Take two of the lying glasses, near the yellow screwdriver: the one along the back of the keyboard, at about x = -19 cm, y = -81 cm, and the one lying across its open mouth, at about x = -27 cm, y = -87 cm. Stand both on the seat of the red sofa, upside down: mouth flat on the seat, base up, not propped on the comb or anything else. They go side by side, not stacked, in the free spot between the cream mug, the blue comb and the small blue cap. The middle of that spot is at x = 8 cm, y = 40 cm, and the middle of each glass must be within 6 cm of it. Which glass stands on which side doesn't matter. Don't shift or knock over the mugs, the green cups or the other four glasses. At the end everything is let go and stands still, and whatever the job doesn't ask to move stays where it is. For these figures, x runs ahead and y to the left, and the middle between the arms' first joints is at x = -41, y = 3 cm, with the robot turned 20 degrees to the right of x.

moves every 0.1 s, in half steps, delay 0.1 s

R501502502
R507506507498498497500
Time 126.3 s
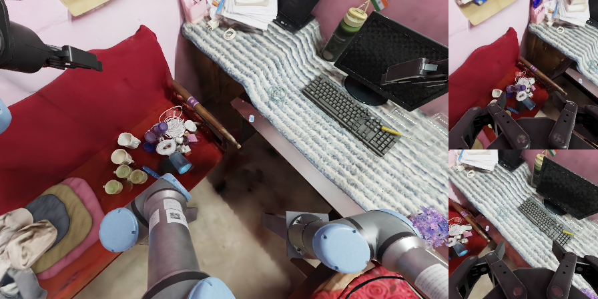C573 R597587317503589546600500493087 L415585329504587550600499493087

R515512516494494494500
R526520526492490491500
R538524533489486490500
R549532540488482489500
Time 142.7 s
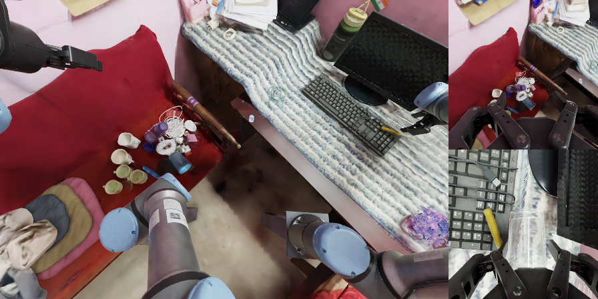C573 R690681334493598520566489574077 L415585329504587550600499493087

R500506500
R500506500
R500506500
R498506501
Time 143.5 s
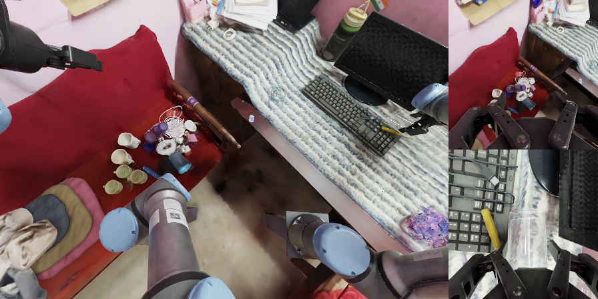C573 R689683335493598520566489574077 L415585329504587550600499493087

R499508498
R498506501
R498506501
R498504501
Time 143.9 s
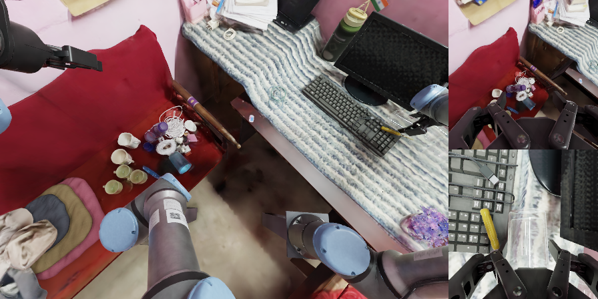C573 R689684335493598520566489574077 L415585329504587550600499493087

R500506500
R500506500
R500508500
R500506500
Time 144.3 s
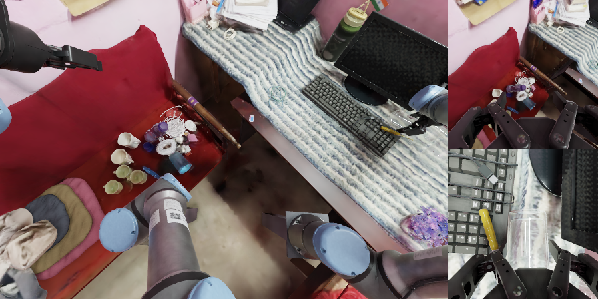C573 R689685335493598520566489574077 L415585329504587550600499493087

R500504500
R498504501
R498506501
R498504501
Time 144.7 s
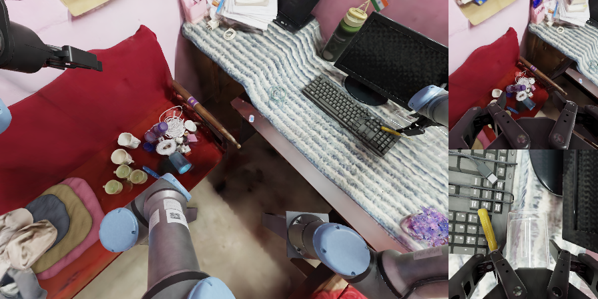C573 R689685335493598520566490574077 L415585329504587550600499493087

hold
hold
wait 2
R499500498500502500460
R499500498500502500460
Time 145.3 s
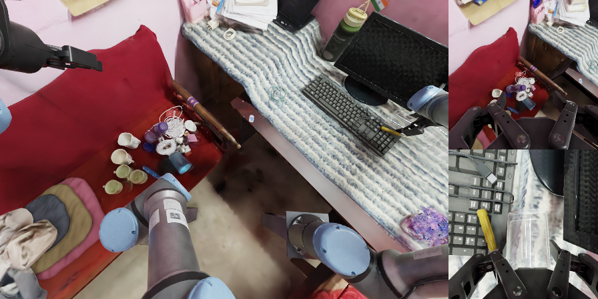C573 R689686335493598520566490574077 L415585329504587550600499493087

R500500500500500500460
R500500500500500500460
R500500500500500500460
R500500500500500500460
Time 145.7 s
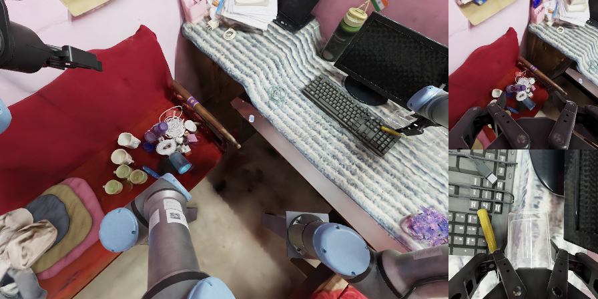C573 R689686335493598520566490574073 L415585329504587550600499493087

hold
hold
hold
hold
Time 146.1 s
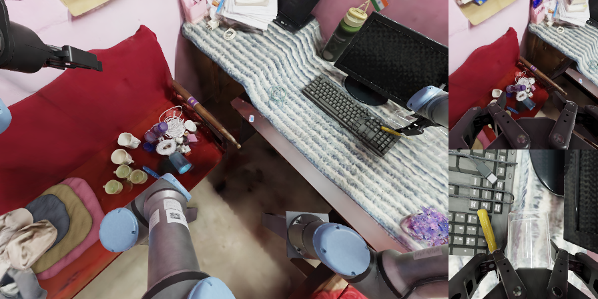C573 R689686335493598520566490574073 L415585329504587550600499493087

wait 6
R499486498
R498472497
R496444490
R495426489
R488408477
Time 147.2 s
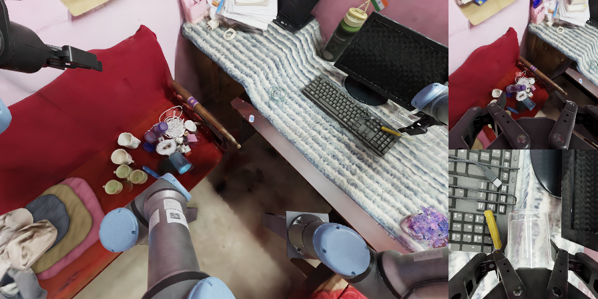C573 R688680334492598520566490574073 L415585329504587550600499493087

R484402467
R476400451
R471402443
R470414446
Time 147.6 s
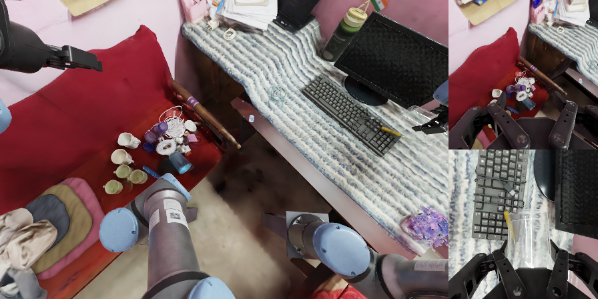C573 R685663327493598520566490574073 L415585329504587550600499493087

R474426452
R482450469
R488464477
R494482490
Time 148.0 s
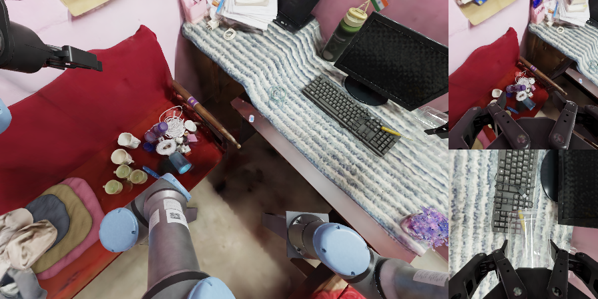C573 R680651319493598520566490574073 L415585329504587550600499493087

R498492494
hold
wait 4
L504502502500496496500
L508506505499492491500
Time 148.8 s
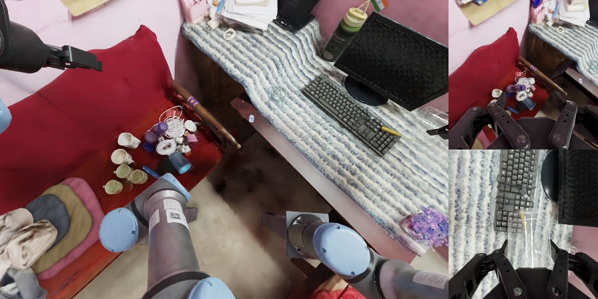C573 R680650318493598520566490574073 L415585329504587550600499493087

L515512509498488485500
L519516512497486481500
L523518514495482477500
L527520513495478473500
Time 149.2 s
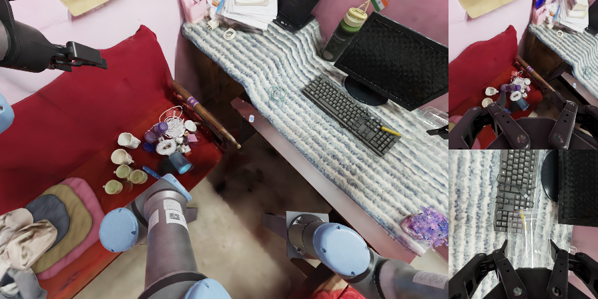C573 R680650318493598520566490574073 L418586330508587549599490501087

L531522516492474469500
L534524516491472468500
L538526519489470464500
L541528516485468462500
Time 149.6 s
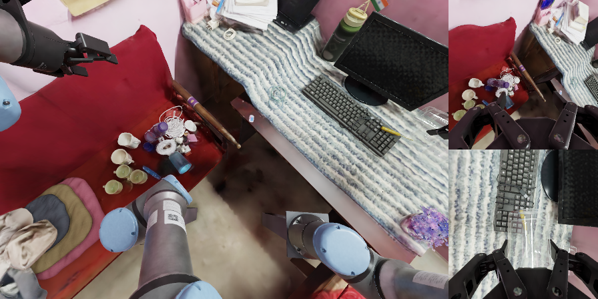C573 R680650318493598520566490574073 L423590333517587547594472518087

L544528517484466460500
L547530515481464460500
L550530516479462459500
L550530516476460458500
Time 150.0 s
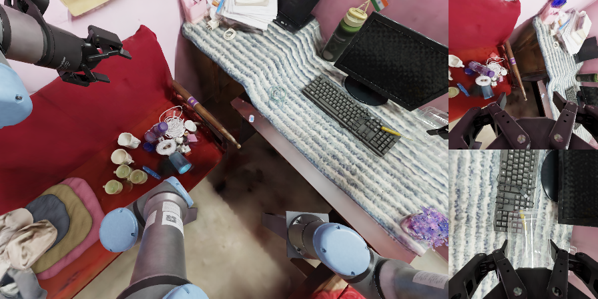C573 R680650318493598520566490574073 L431595336529586543578453541087

L552528514473460458500
L552528512473460458500
L552528512470462460500
L553528509468462461500
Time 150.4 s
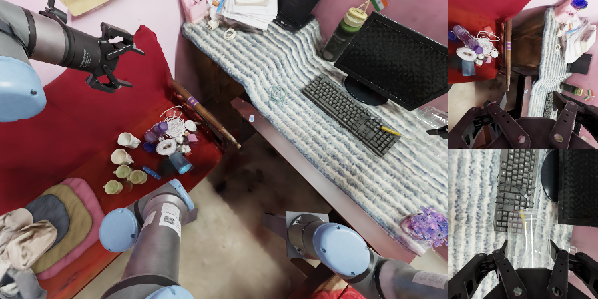C573 R680650318493598520566490574073 L441600339541583538550445567087

L553528509466462462500
L552526507465462463500
L549524507464464466500
L548522505464466469500
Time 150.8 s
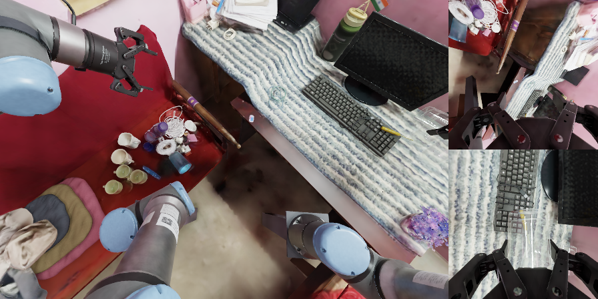C573 R680650318493598520566490574073 L450605341552580532519453586087

L546522502465466470500
L543522501466468472500
L540520500467472474500
L538516500469476477500
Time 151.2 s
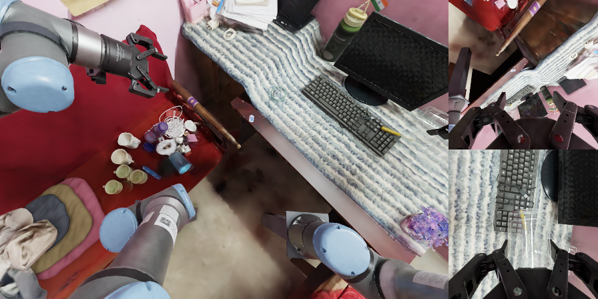C573 R680650318493598520566490574073 L458608341560576526493472596087

L535514499471478480500
L529512498473480484500
L523512499477484486500
L519510500481486488500
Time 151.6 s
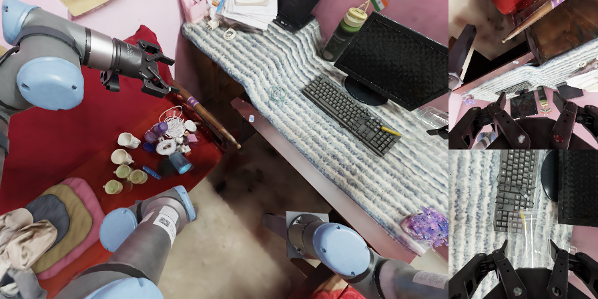C573 R680650318493598520566490574073 L464611341566572522477492597087

L514508500487490491500
L511504498492494495500
L504502500
hold
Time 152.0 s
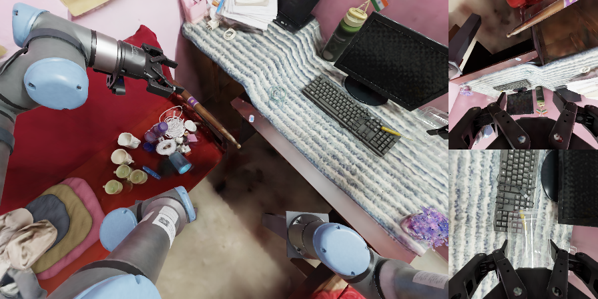C573 R680650318493598520566490574073 L466612341568571520471500596087

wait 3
R491498513501500502490
R462498545505494504490
R420498594510488508490
R372498638514478515490
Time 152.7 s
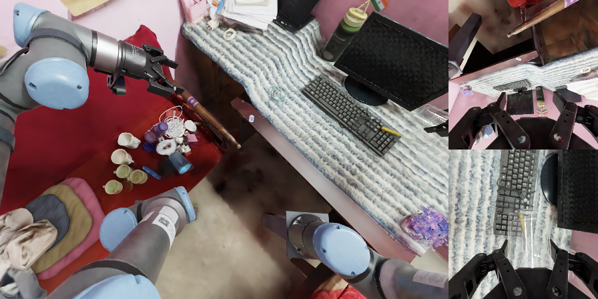C573 R676649323491597522565489575073 L466612341568571520471500596087

R323496665517472520490
R271490681518466524490
R222484679518462529490
R309492609510474520490
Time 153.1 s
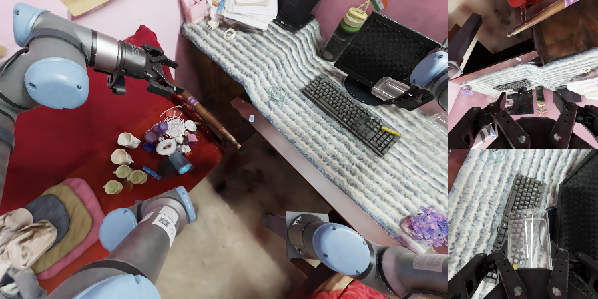C573 R642648352474592529552488585073 L466612341568571520471500596087

R285486594511472524490
R232480585509466530490
R258484573507468526490
R252480542504466526490
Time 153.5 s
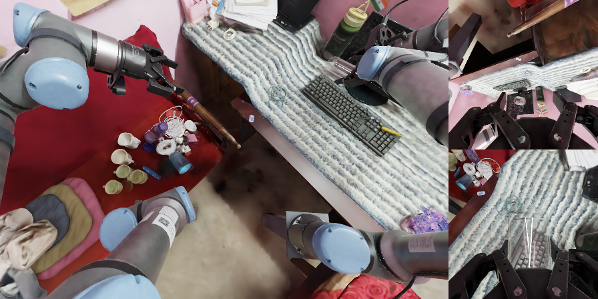C573 R597644371453584528536489593073 L466612341568571520471500596087

R217474516500462531490
R244474511501466528490
R258474481497466525490
R240470452496462527490
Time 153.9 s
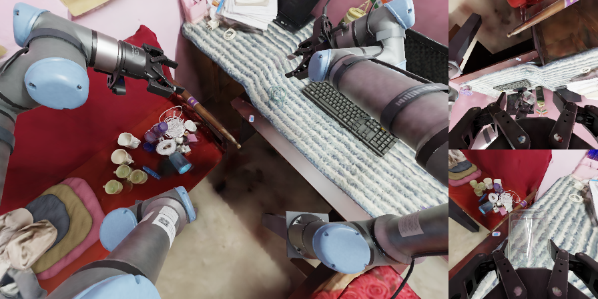C573 R553640374435574517517492598073 L466612341568571520471500596087

R269474453494466525490
R298474436492468521490
R300474416491466523490
R249464380488456526490
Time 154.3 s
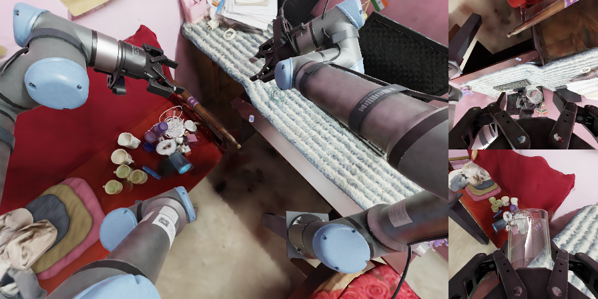C573 R512635365423564499496497600073 L466612341568571520471500596087

R305468387488464522490
R362478405490474514490
R419488440493484507490
R465496475498494504490
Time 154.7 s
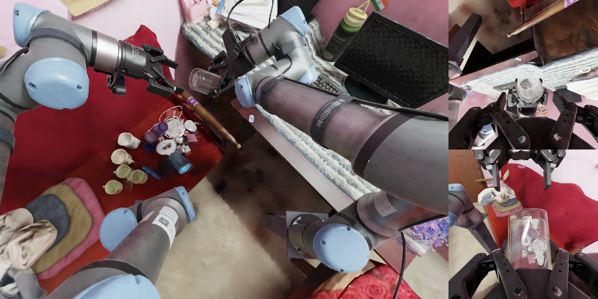C573 R478629346418553478475501597073 L466612341568571520471500596087

R491502494
hold
hold
hold
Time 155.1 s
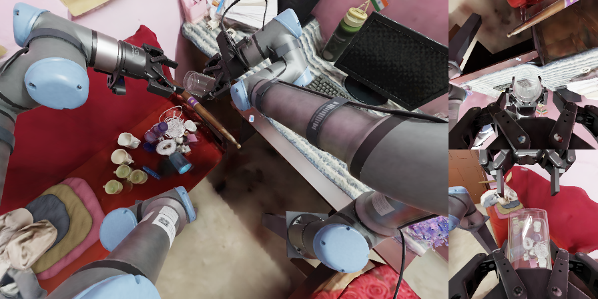C573 R475629344418552477474501596073 L466612341568571520471500596087

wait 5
L506504501
L510508501
L517516501
L520518502
L524522504500500500494
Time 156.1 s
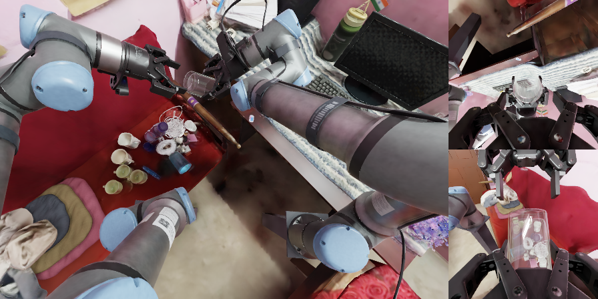C573 R475629344418552477474502596073 L468614341568571520471500596087

L524522504500500500494
L522524505500500500492
L522522505
L519520504
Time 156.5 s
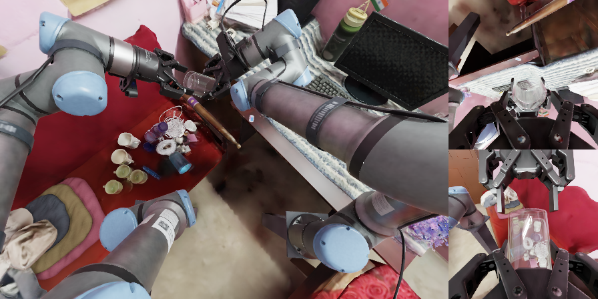C573 R475629344418552477474502596073 L472617342567571520471500596080

L517518504
L510512501
L507508500
L504504500499500498460
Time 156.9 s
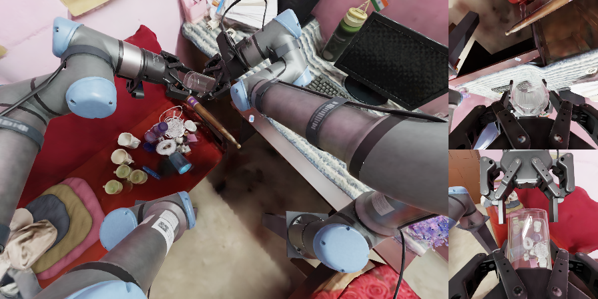C573 R475629344418552477474502596073 L475620343567571520471500596079

L503502501499500498460
L500502500499500498460
L499500498500500500460
L499500498500500500460
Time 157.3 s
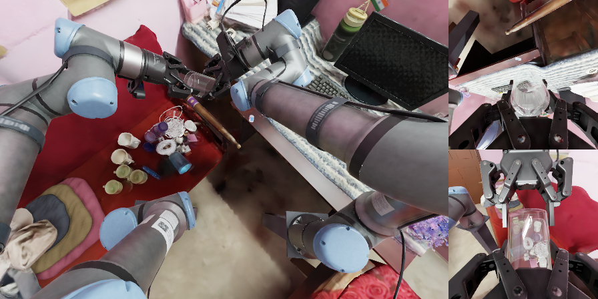C573 R475629344418552477474502596073 L475620343568571520471500596067

L500500500500500500460
R500500500500500500514 L500502500
R500500500500500500509
R500498500500500500509
